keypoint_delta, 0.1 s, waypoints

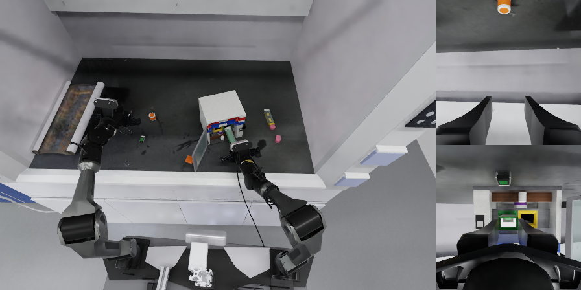R 80 869 515, -27 37 89, -96 0 -29, 26. L -342 715 576, 15 41 90, -99 0 16, 37. Camera 940, 1 86 51, 100 -1 0

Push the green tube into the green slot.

R499501508474498492523498507 L499499500497502501505501499
